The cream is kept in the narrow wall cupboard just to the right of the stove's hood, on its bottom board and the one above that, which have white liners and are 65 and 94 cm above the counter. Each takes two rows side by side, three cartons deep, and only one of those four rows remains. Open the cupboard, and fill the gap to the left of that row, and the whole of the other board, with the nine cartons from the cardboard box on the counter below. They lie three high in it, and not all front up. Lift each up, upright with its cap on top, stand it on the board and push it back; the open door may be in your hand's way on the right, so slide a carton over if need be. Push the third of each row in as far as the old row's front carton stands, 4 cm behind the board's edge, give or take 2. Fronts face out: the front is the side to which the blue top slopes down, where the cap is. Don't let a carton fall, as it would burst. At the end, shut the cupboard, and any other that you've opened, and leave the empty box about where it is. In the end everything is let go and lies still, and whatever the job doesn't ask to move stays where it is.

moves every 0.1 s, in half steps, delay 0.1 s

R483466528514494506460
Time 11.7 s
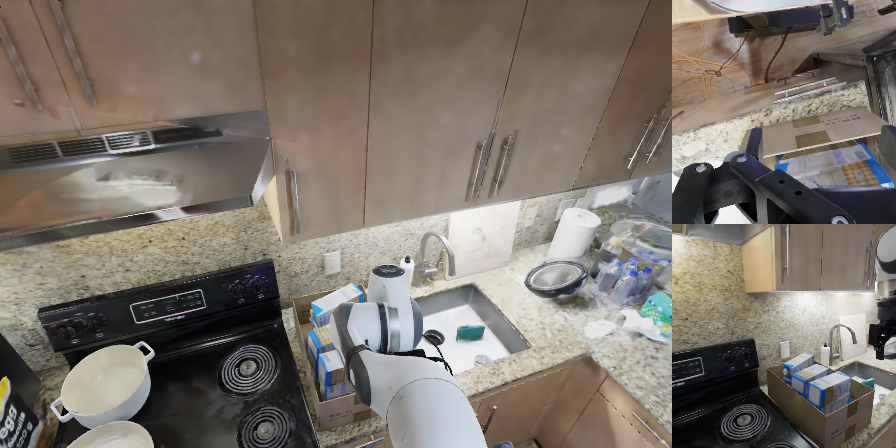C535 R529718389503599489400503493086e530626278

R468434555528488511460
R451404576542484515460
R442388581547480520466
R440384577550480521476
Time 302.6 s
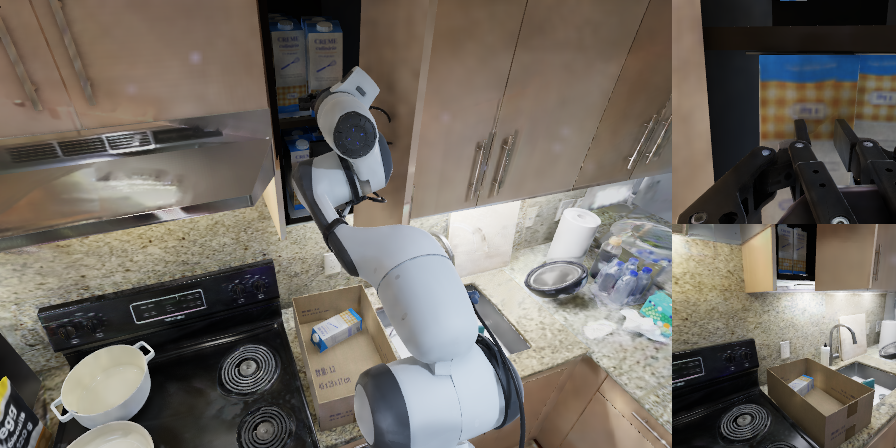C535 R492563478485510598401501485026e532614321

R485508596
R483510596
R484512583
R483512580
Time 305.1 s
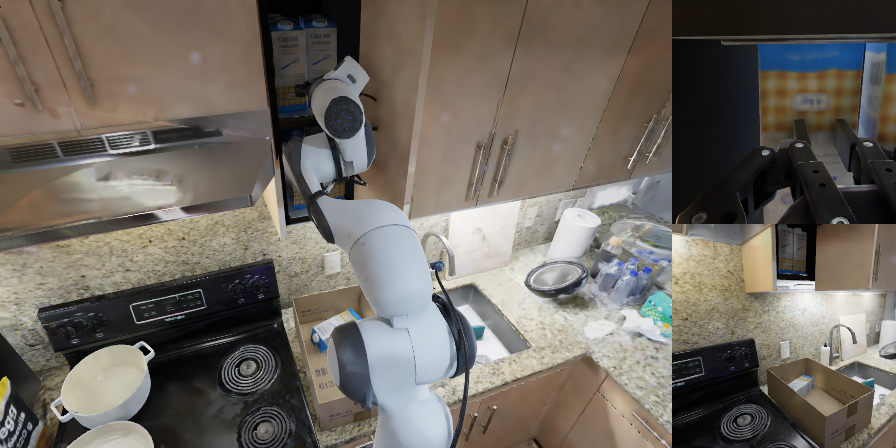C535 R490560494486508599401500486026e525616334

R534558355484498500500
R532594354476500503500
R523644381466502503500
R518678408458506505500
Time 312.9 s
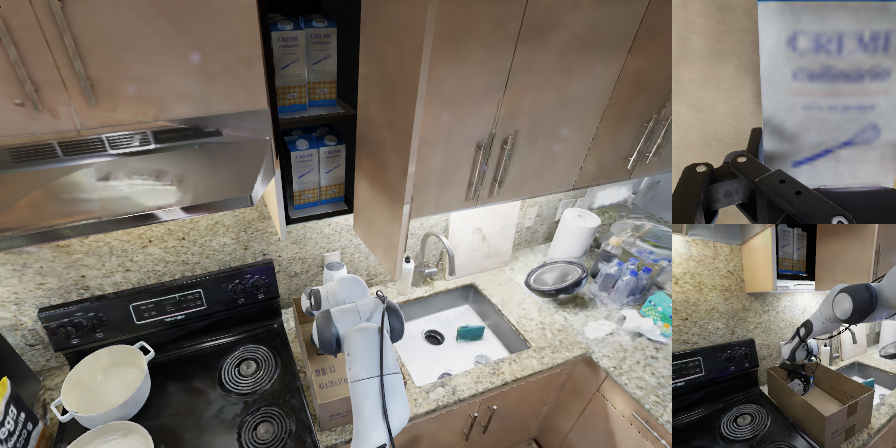C535 R498805498500600498445501583086e513677399

hold
hold
hold
hold
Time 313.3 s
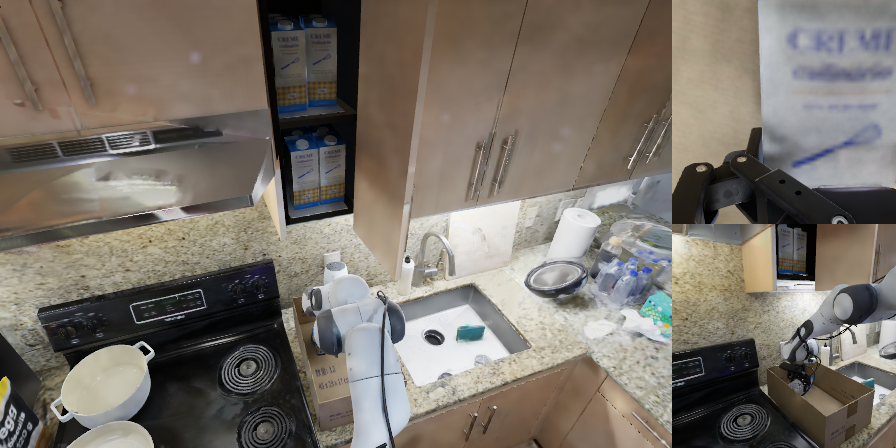C535 R497805499499600498445501583086e513676399

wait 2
R502464499
R502430499
R502396499
R503374495
R504400491
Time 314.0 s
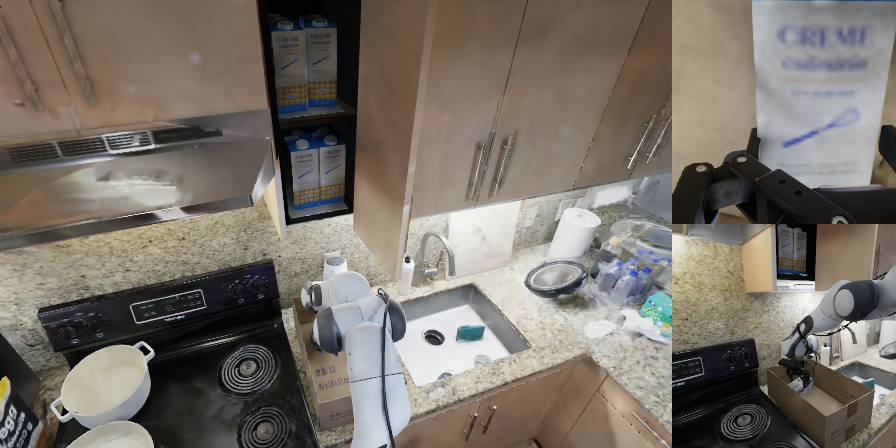C535 R497796500499600498445501583086e513673398

R505432488
R507466481
R508490477
R508500477
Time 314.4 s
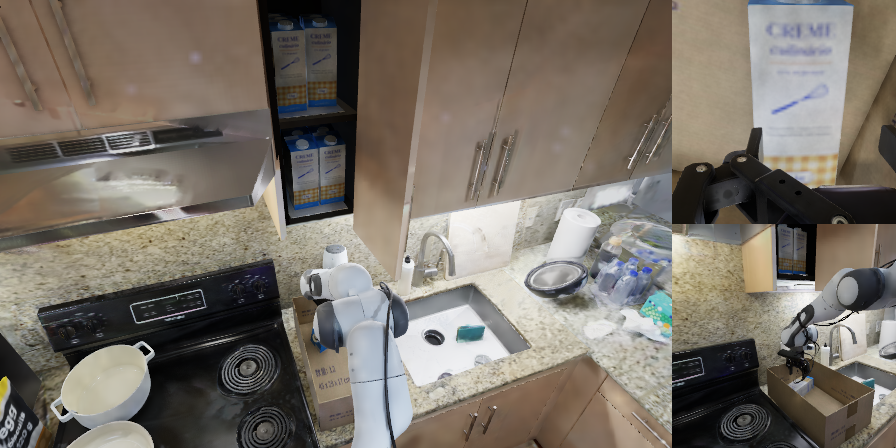C535 R497787501499600499445501583086e514667396

R506502484
R505500495
R502498501
R502498508
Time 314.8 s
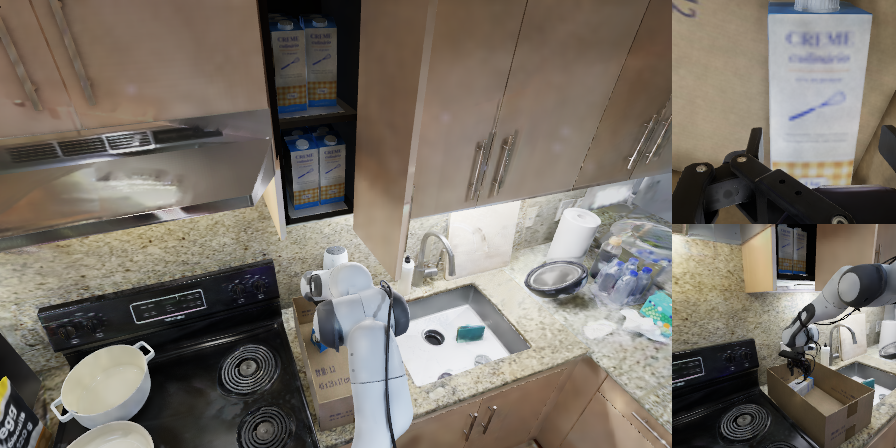C535 R497787498499600497445502583086e514665395

R500500508
R500502506
R499502504
R499502504
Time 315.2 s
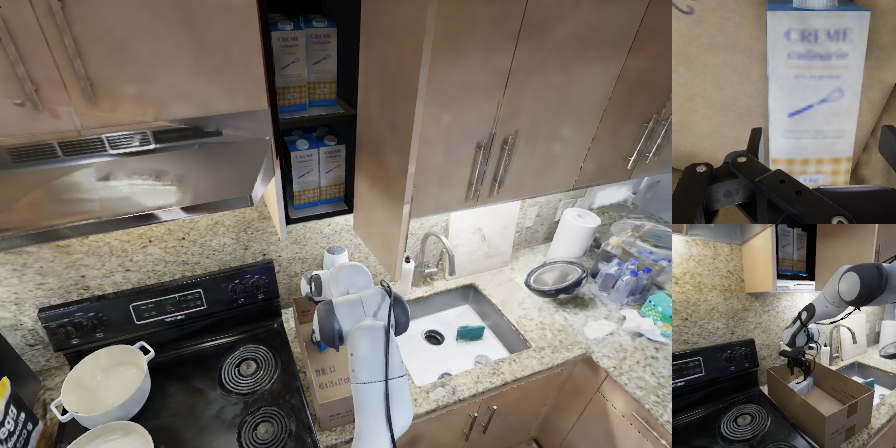C535 R498787498499600498445501583086e514665395

hold
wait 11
R501524502
R501544502
R501554502
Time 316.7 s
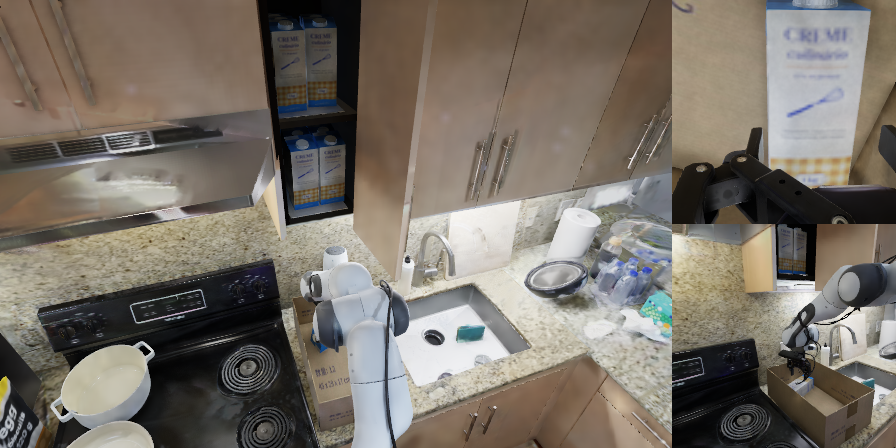C535 R498788498500600498444502583086e513666395

R501556502
R499550504
R497542505
R498536507
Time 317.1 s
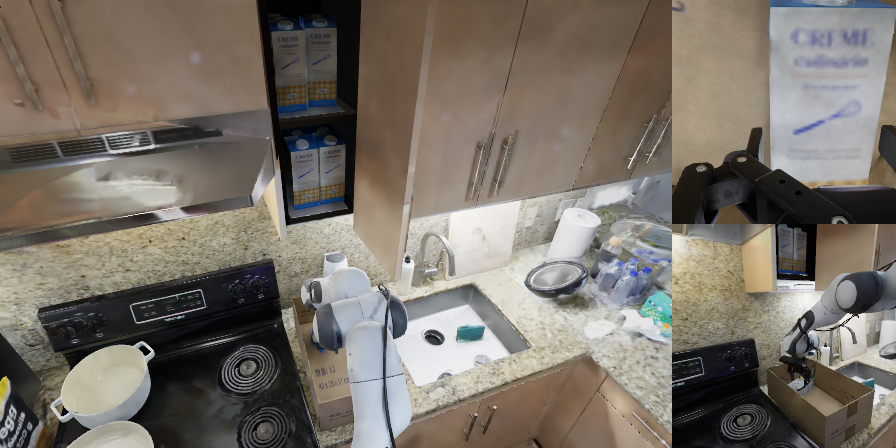C535 R498796498500600498444502583086e513670397

R497532505
R497532505
R497530505
R497530505
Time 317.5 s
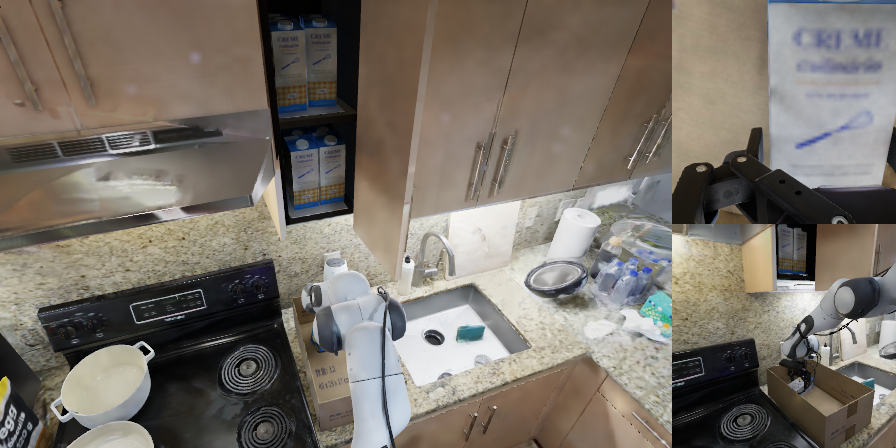C535 R498801498500600498444502583086e513673398

R497528505
R497520505
R497512503
R497506503
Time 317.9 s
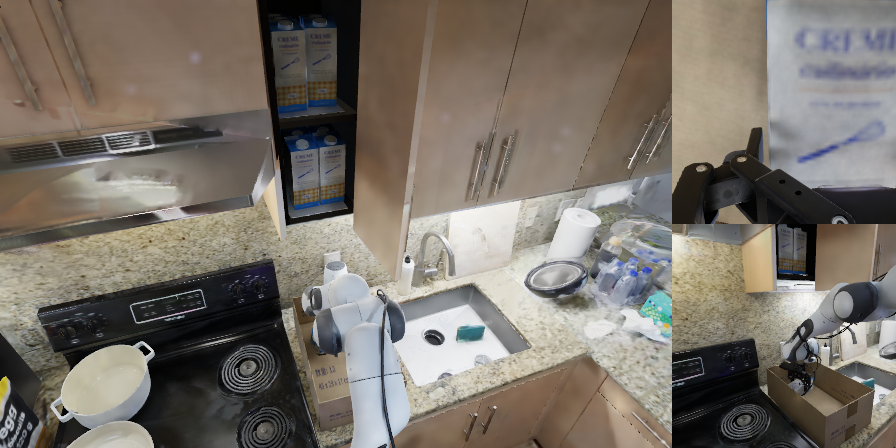C535 R498804498500600498444502583086e513676399

R497502503
R497500503
R497502503
R496502501
R498502501
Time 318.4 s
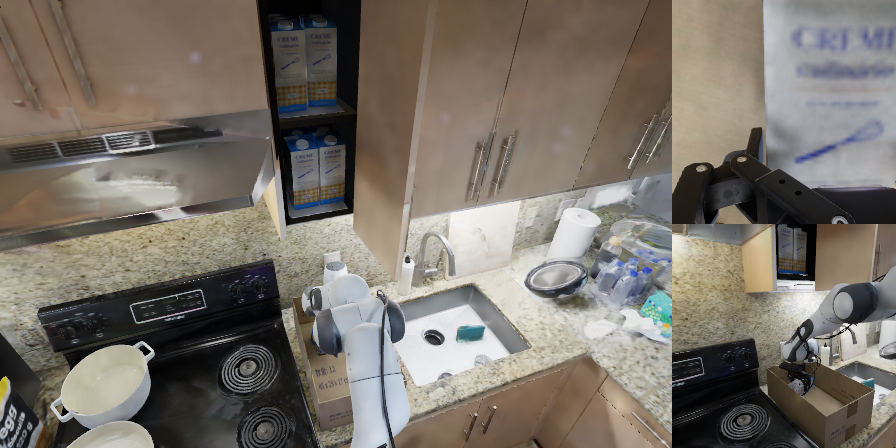C535 R498804498500600498444501583086e513676399

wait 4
R498504499
R498510499
R498508499499502502460
R500506500499502502460
R500504500499500502460
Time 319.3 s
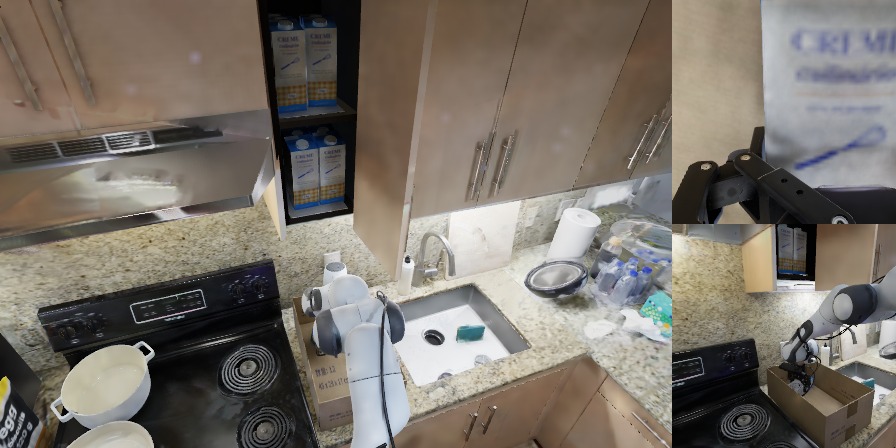C535 R498805498500600498445502583073e513677399

R500502500499500502460
R500502500499500502460
R500504500499500502460
R500504500499500502460
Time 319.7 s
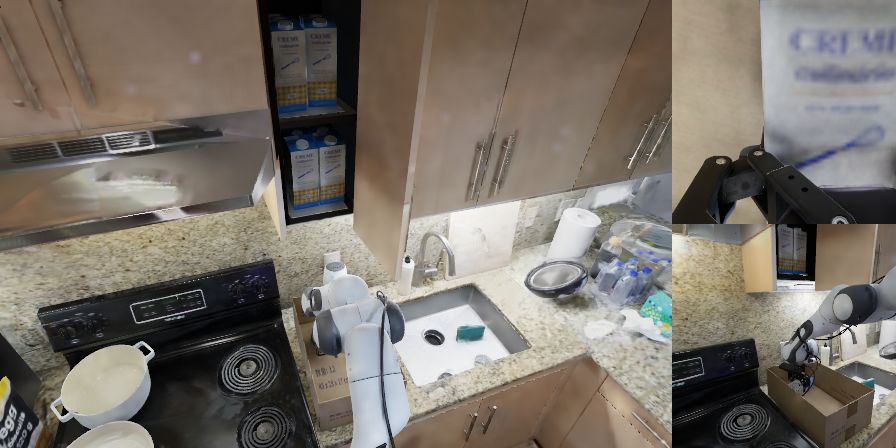C535 R498805498500600498445502583069e513677399

hold
R500504500
R500504500
R500504500
R500476500
R500448500
R500448500
R500450500
R500450500
R500450500
R500450500
R500450500
R499454498
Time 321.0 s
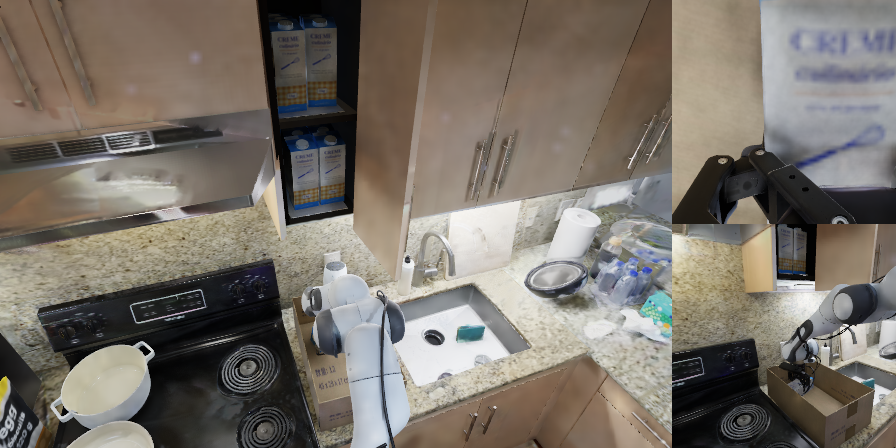C535 R498803499500600498445501583068e513676399

R500462494
R502476491
R501492489
R500504492
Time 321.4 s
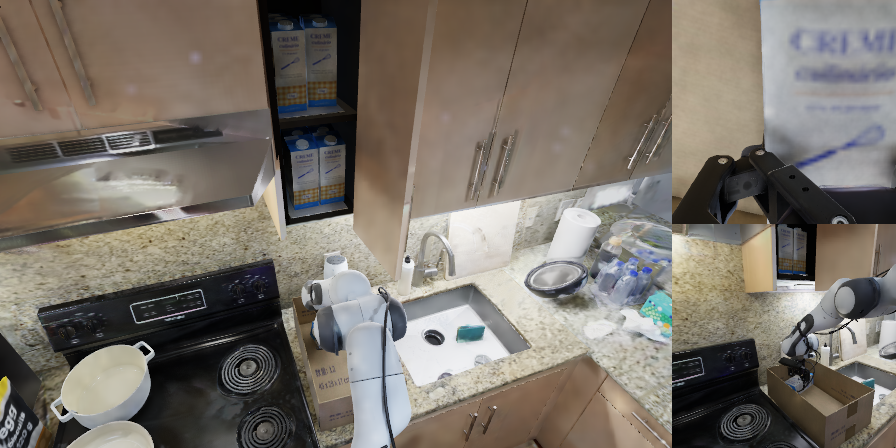C535 R498798499499600498445502584068e513673398

R499508496
R498508501
R500504506
R498502509
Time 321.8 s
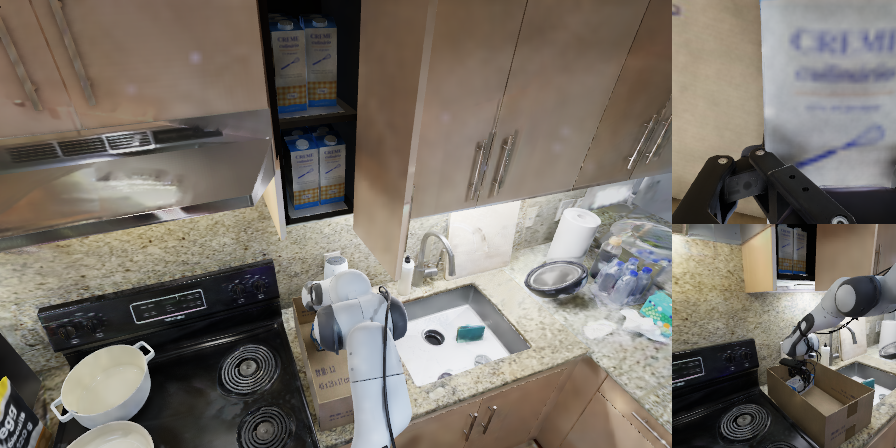C535 R498799497499600496445503584068e513672398

R498500509
R500470508
R500440508
R500394506
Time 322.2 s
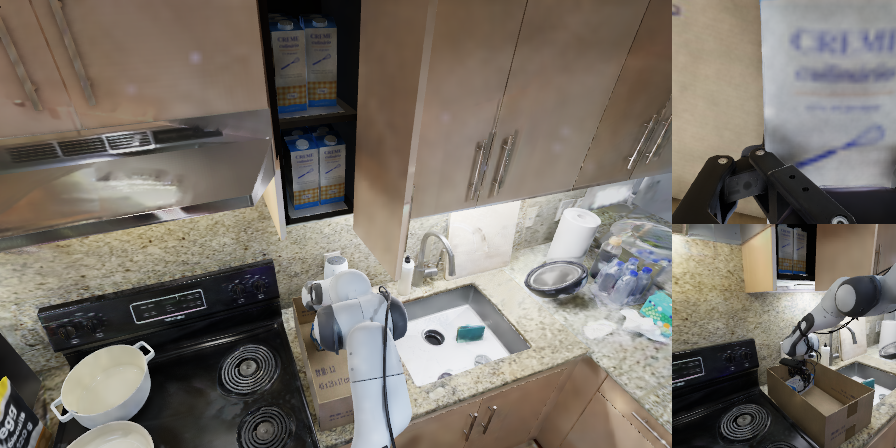C535 R498797498499600497445502583068e514670397

R499356498501500498490
R505342472490496493490
R513342449480494487490
R527388403466488482490
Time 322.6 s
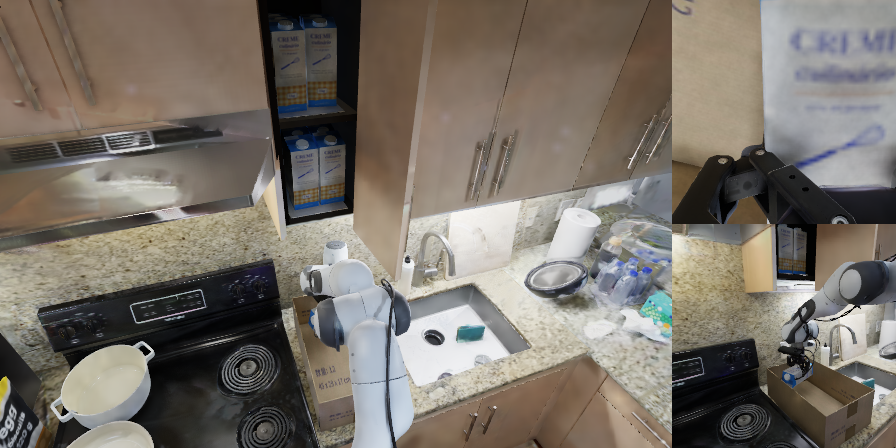C535 R497776498499600495444504583068e514661393

R543432370461484478490
R555468346456482475490
R560486334456482475490
R561478331458482474490
